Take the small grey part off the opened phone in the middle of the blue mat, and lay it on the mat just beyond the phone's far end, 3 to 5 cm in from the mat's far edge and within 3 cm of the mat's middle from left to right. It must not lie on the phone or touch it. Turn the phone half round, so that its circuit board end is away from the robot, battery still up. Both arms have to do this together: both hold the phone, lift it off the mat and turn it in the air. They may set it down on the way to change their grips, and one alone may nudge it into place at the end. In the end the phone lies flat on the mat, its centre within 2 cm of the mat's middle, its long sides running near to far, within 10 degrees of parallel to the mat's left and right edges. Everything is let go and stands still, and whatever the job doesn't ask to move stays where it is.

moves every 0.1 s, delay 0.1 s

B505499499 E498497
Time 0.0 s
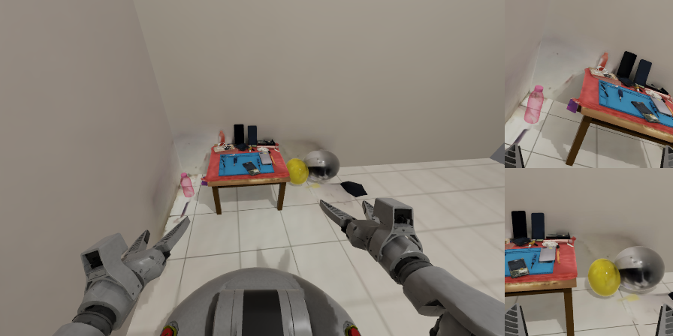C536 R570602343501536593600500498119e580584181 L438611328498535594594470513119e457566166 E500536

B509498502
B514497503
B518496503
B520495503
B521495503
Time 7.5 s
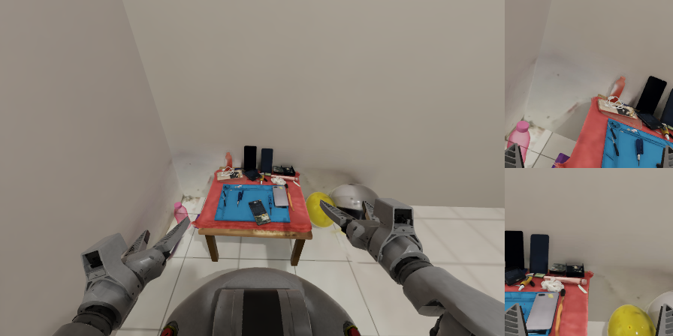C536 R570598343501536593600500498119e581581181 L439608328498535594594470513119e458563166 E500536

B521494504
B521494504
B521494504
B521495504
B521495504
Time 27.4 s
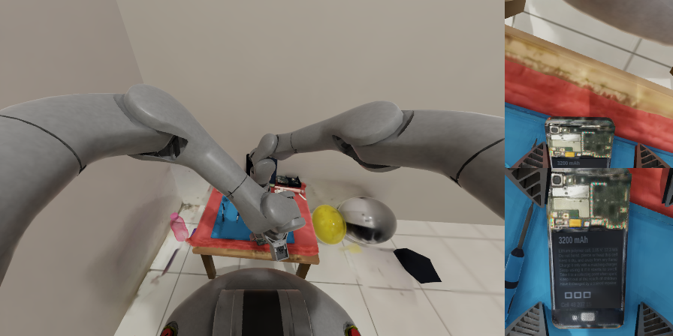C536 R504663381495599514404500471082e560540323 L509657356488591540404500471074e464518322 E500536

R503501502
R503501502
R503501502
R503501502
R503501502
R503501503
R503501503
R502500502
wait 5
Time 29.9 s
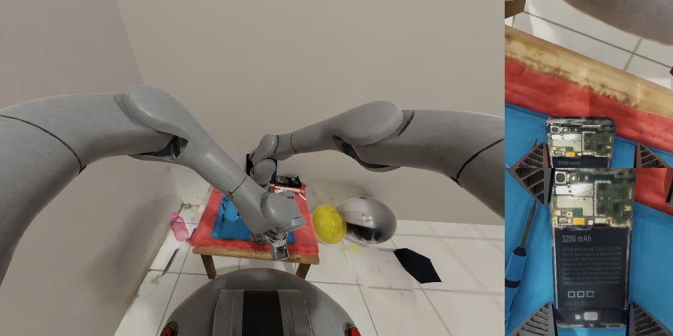C536 R504663382496599514404500471065e560540323 L509657355488591540404500471074e464518322 E500536

R493500497
R492500496
R493500497
R496500497
R496500497
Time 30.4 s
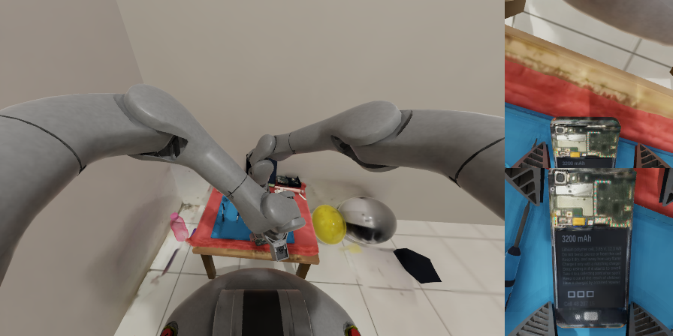C536 R503663381496599515404501471065e560540323 L509657355488591540404500471074e464518322 E500536

R497500497
R497500497
R497500497
R497500497
R497500497
R497500497
R497500497
R497500497
R497500497
R496500497
R497500498 L503503501
R498500498 L505505502
R498500498 L504504502
R497500497 L503505500
R498500498 L502506500
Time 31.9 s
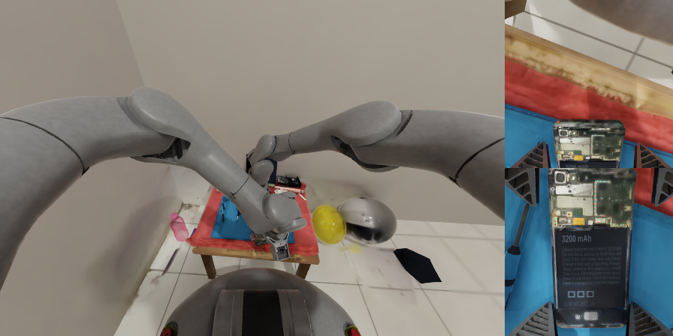C536 R503663381496599515404501471065e560540323 L510659356488591540404500471074e465519322 E500536

R498500498 L501507500
R498500497 L501504501
R498500497 L501504501
R498501497 L502504501
R499501498 L501504501
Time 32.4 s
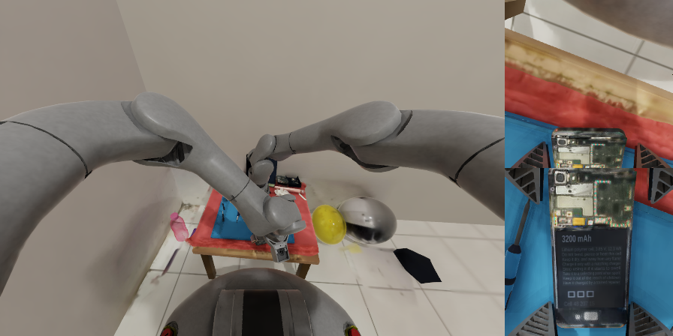C536 R503663382496599515404501471065e560540323 L510661356488591540404500471074e466520322 E500536

R499501497 L501504501
R499500497 L501502501
R499500497 L502501501
R499500497 L502500501
R499500497
R499500498
R499500498
R499500498
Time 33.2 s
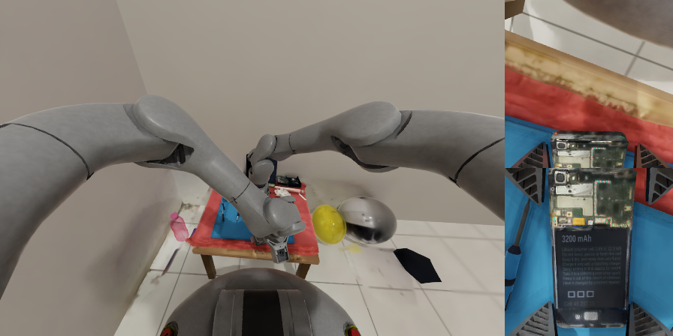C536 R503663382496599515404500471065e560540323 L510662356488591540404500471074e466521322 E500536

hold
R498500499
R498500499
hold
R498500499
R498500499
L500500500500500500460
L500500500500500500460
L499500500500500500460
L499500500500500500460
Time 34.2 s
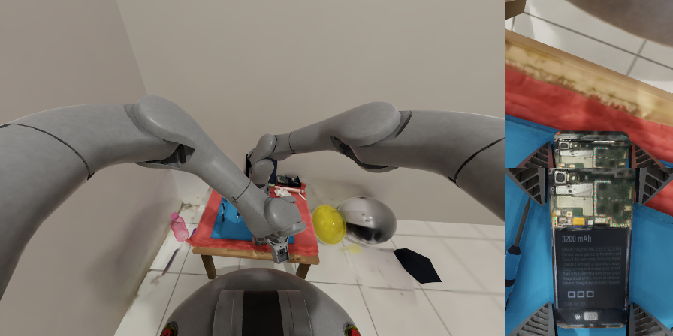C536 R503663382496599514404500471065e560540323 L510662356488591540404500471065e466521322 E500536

L499500500500500500460
R500493499 L499493500
R500486499 L499486500
R503483501500507500490 L496484500500507500490
R505485502500513500490 L493485500501513500490
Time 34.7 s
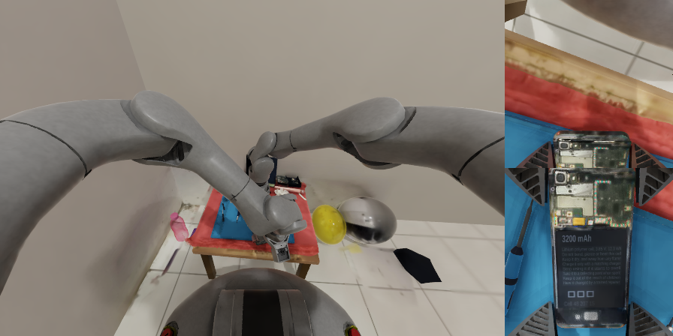C536 R503660381496599514404500473065e561538324 L510659355489591540404500473065e465519322 E500536

R506489502500517500490 L490488500501517500490
R507491502501519500490 L490490501500519500490
R507494501501520500490 L489492501500520500490
R508495501500520501490 L490493502500520499490
R508497500500520501490 L490494502500519499490
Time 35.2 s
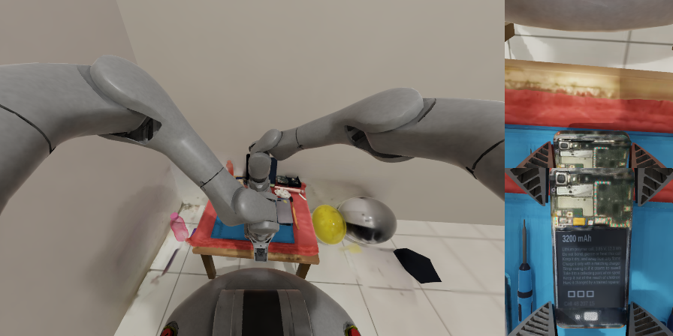C536 R506656381501599514400501503065e565535324 L505656354501591542400499505065e456509322 E500536

R508497499501520500490 L490494502501519500490
R508498498501520500490 L491495503501519500490
R509498498500520500490e508505499 L492495504500520499490
R508498498500521500490e506505499 L492495505500520499490
R507501495500521500490 L491496503500519500490
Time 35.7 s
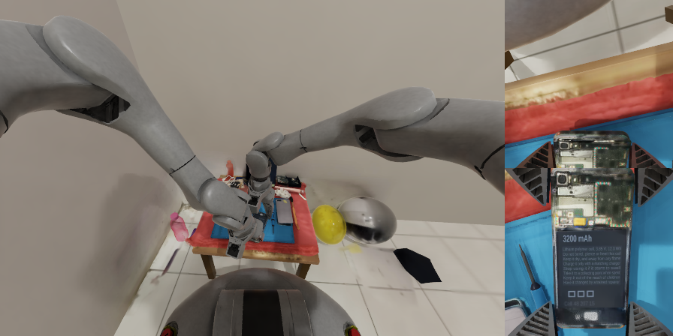C536 R510655379506599513407500537065e569535324 L499655355516591539408500539065e450500320 E500536

R507500496501520500490 L492496505500519500490
R508499496501520500490 L493495506500520499490
R508499496501520500490 L494495507500520499490e485494497
R507500495501520500490 L494496507501519500490e483497498
R506500494501520500490 L493497506500518499490
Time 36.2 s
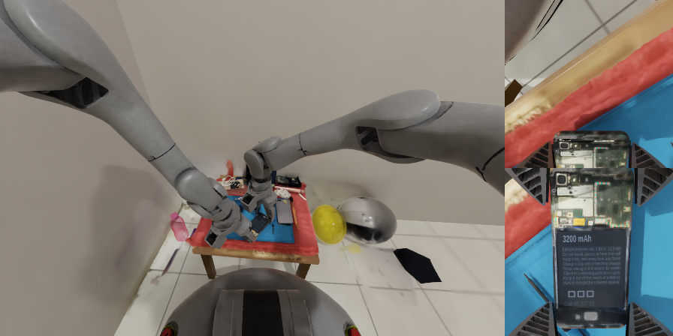C536 R513655376510599511426500567065e570537324 L495655357528591531427499569065e446496319 E500536

R506500493500521500490 L494497506500519499490
R505499494500521500490 L495497508500519499490
R505500493501520499490 L496497508500519499490e486504500
R504500492501520499490 L496497508500519500490e482506501
R503501492501520500490 L495499508499518499490
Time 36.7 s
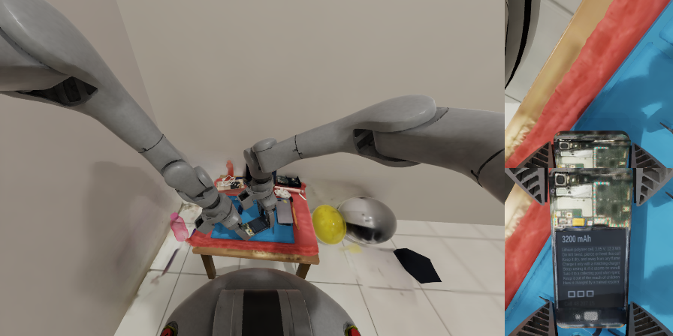C536 R515654372513599506454501589064e568539323 L491654360537591519456499590064e442496318 E500536

R502502491501520500490 L497500508499518499490
R502502491501520500490 L498501508500519499490
R503504491500520499490 L499502508500519499490e490516504
R502505491500520499490 L500504508500519499490e488520505
R500508492500517500490 L499507506499515499490
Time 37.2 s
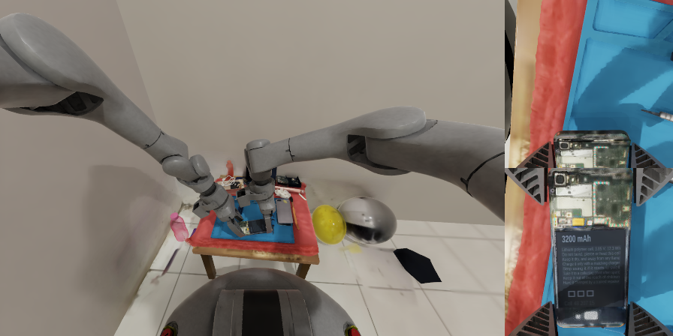C536 R515655367514599501488500599064e565544322 L489654364541591505490499599064e439502320 E500536

R501510492500514499490 L501509504499513499490
R502511494500509499490e492506498 L503510502500509499490
R503512497500505499490e495502499 L503510501500505499490e493516503
R503509500 L504508500e490513501
R501507501 L502507500
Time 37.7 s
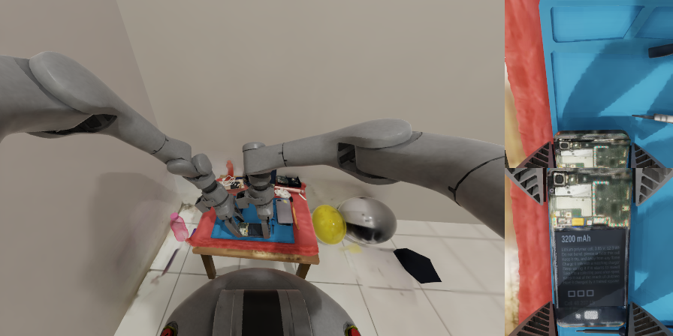C536 R515659364514599499506500600064e561548321 L488659366541591498507499600064e438510322 E500536

R500506499 L501506498
R501505500 L502504499
R501503501501500500515 L502501499500500499515
R501501501501500500515e500495501 L502500500500500499515
R501500500500500500514e499495502 L502499500500500499515
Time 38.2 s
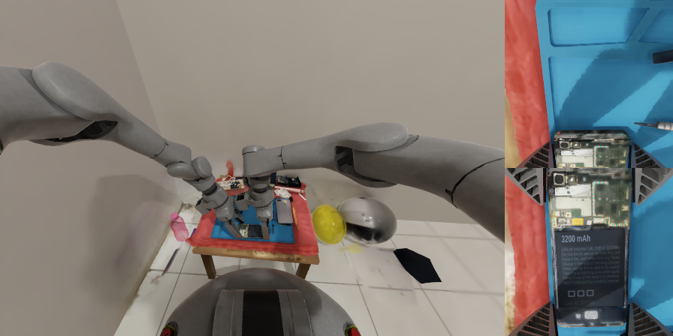C536 R514662364514599499506500600069e560550321 L488661366541591497507500600069e437512322 E500536

R502498504 L502499500500500499505
R503499503 L502499500
R504500503 L503499500
R504500502 L502499500
R504499502501500501500 L501498500500500502500
R503498502501500503500 L501497500500500504500
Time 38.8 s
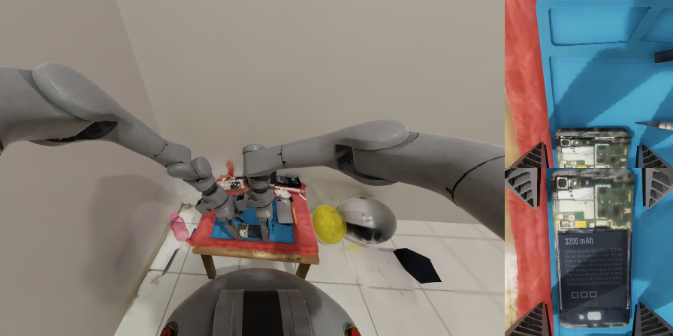C536 R514662364513599499506501600077e562549321 L488661366541591497507500600077e438512322 E500536

R503497502501500508500 L501496501501500510500
R502497501501500512500 L500496501501500514500
R504498500501501515500 L500495501501501517500e532484498
R505498499501501517500e556499488 L498496501502501519500e538488497
R506500499501501518500e556500483 L496498499502500520500
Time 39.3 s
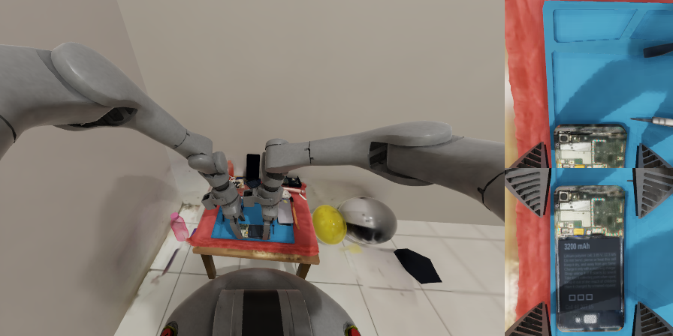C536 R513660364494600501505500600077e578549319 L488660366522598498507500600077e449507322 E500536

R506499502501501518500 L498498500502500520500
R505500500501501517500 L498498502502501520500
R503501500501501517500 L498500501501501520500
R504502501501501516500 L500502498501500519500
R505503501501500514500 L501503498501500517500
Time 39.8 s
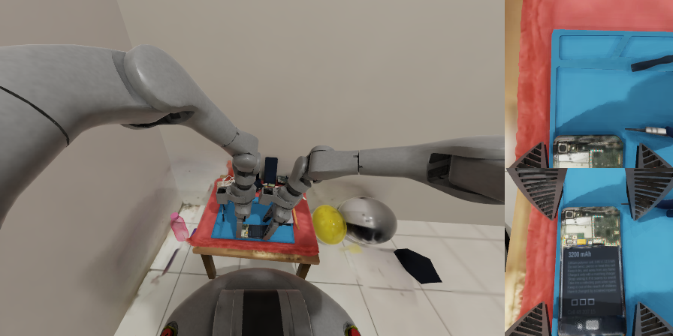C536 R512659364463593502506500600077e600551309 L486659367488599501507500600077e472509318 E500536

R504503499501500510500 L501503497500501512500e524522492
R505503500500501507500 L501503498500501508500e511517497
R504505500 L498505496500499503500
R504507500 L499506498
R502506500 L499505499
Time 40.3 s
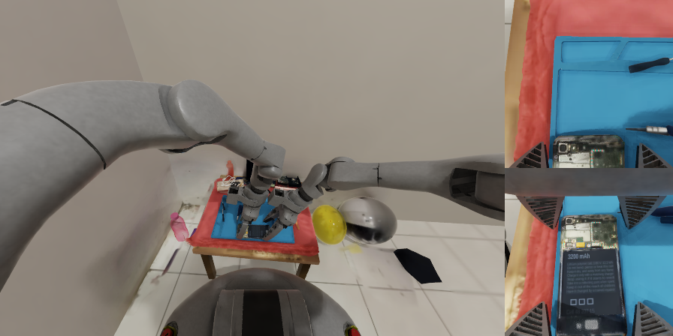C536 R513660364450587503507500600077e607555303 L487660367473596502508500600077e482517315 E500536

R502506500 L499505499
R502505500 L499504500e493507504
R502504500 L499502500e493506504
R502503500 L495502497
R502502500 L497501498
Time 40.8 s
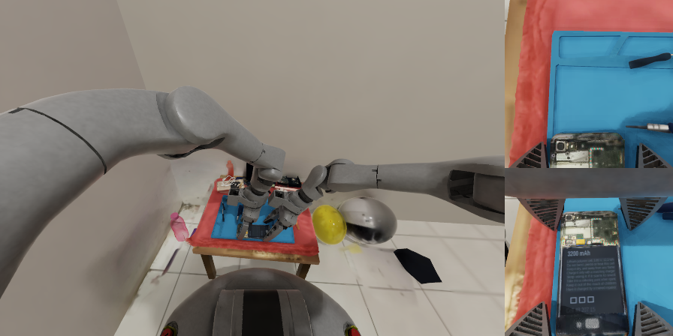C536 R513661364450587503507501600077e607556302 L487662367473596503508499600077e481519316 E500536

R502502501 L498501498
R502502501 L498501498
R502502500
R502502500
R503502500
R503502500
R502502500
R502502500
R502502500
R503502500
R503503500
R502503500
R502503500501499499460 L500500500500500500460
R502502500501500499460 L500500500500500500460
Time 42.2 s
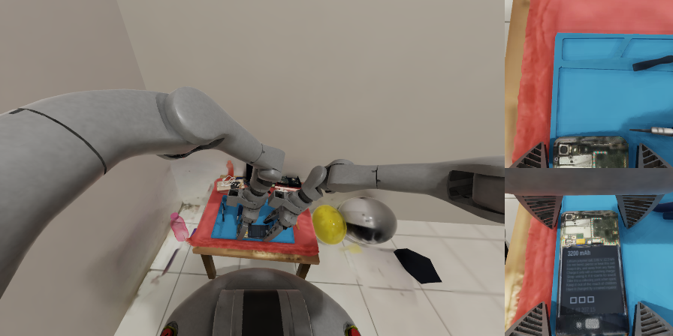C536 R513662364450587503506500600071e607556302 L487662366473596502507500600071e480519316 E500536

R502502500500500499460 L500500500500500500460
R502502499500500499460 L501500500500500500460
R502502499500500499460 L501500500500500500460
R503495499 L501492500
R503487499 L501485501
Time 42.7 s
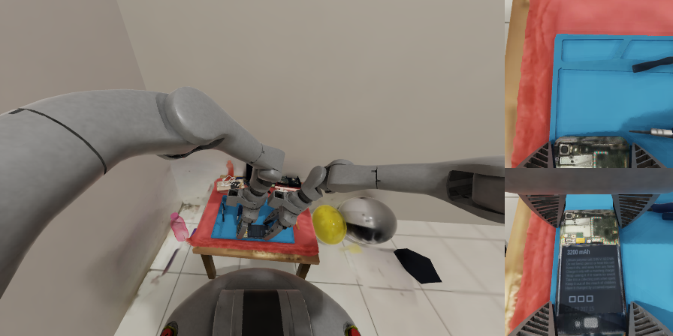C536 R512662364450587504506500600065e607556302 L486662366473596502507500600065e480519317 E500536

R502484500500507500490 L501482508500507500490e491486503
R502485501500514500490 L502483514500514500490e490485503
R502490499500518499490 L503488516500517500490
R501494498499518499490 L504492516499518499490
R501498498499517500490 L505495514499517499490
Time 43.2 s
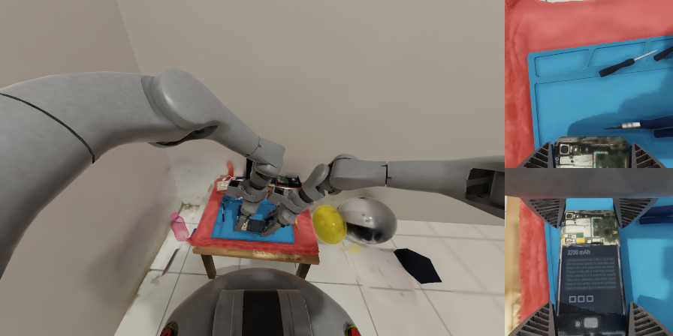C536 R512655365452587513525499597065e610554300 L487656372473596508526500597065e478513317 E500536

R501500498500516500490 L505496514499516499490
R501501497500515499490 L506498512499516500490
R500502497499514499490e498515494 L506498511500515500490
R500502497499514499490e496516494 L506498510500515500490e493497502
R499505496499514499490 L506499509499515500490e492498503
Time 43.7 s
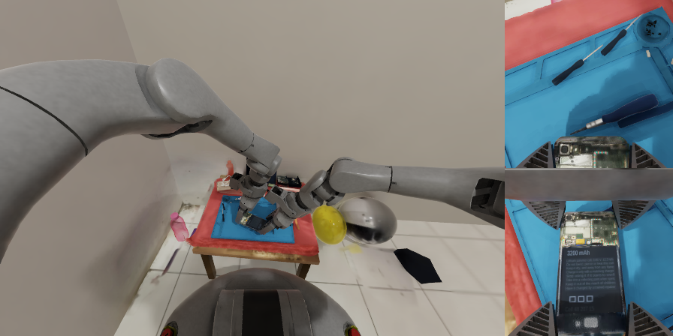C536 R511653366457586526552499586064e611559297 L488654380476596515552499586065e476511317 E500536

R499506496499514499490 L506501507498514499490
R499505497499514499490 L506501508498514499490
R498503499500514499490 L507499510499515499490
R497501502501515499490 L507497512500516500490
R496501502500515500490 L507497512500516500490
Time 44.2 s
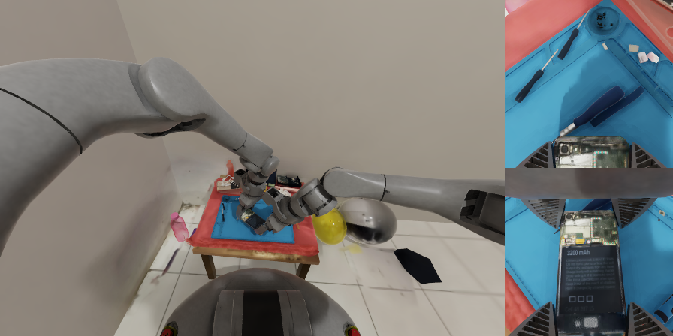C536 R509654365466587536572500569064e608565296 L491655385481596520572500569065e474511318 E500536

R496501502500516500490 L508498512500516500490
R496501502500514500490 L507498511500515500490
R495501502500512500490 L506497509499513500490
R495500502500511500490 L506497508499512500490
R496501502500511499490 L506498507500511500490
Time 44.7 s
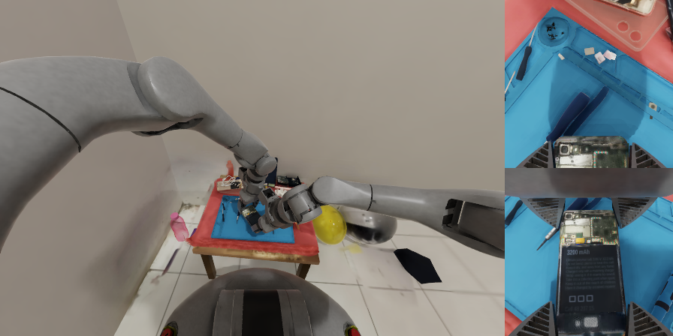C536 R507654367475587543587500550064e603570297 L494655390486596524587500549065e474511318 E500536

R497502501500509500490 L505499505500509500490
R497501501500507500490 L504498505500507500490
R498501502500507500490e500469523 L505498505499507500490
R498495506501507500490 L505497507500508500490
R495490510502508500490 L503497510501509500490
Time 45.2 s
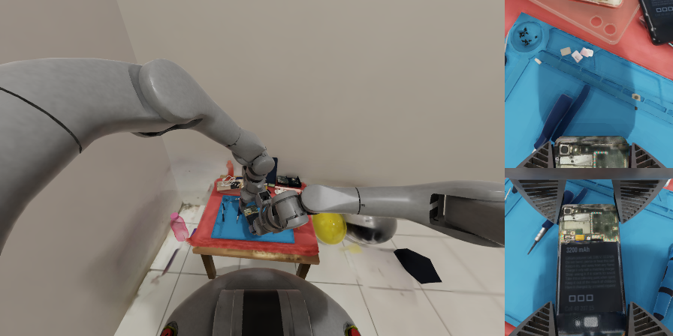C536 R506656366483587545593500536064e599566302 L497655391490596525594501535064e473512318 E500536

R494492508501509500490e484457532 L503498510501509500490
R493491511502510500490 L504497511501510500490
R492492512502511500490 L504497512501511500490
R492495510501512500490e467469525 L505500511501513500490
R492496509501513500490e464473522 L506501510501513500490e511507497
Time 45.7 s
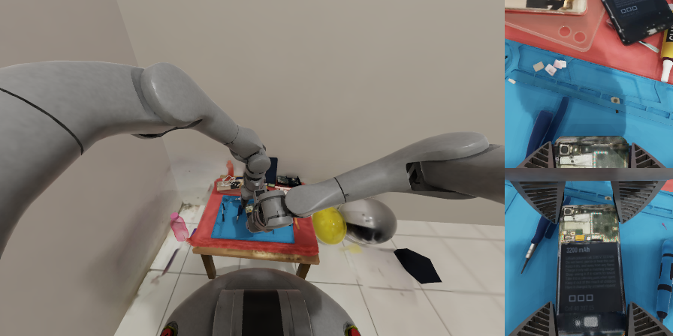C536 R504656368491587548598500518064e591550315 L499655394496596526598500517064e474513319 E500536

R491499510502513500490 L505504509501514501490e513510496
R492503509502513500490 L507504509501514501490
R496504504501508499490e474491508 L506504504500509500490
R497505502500503499490e482490506 L503506500499504500490
R498505503500502500490 L502506502500503501490
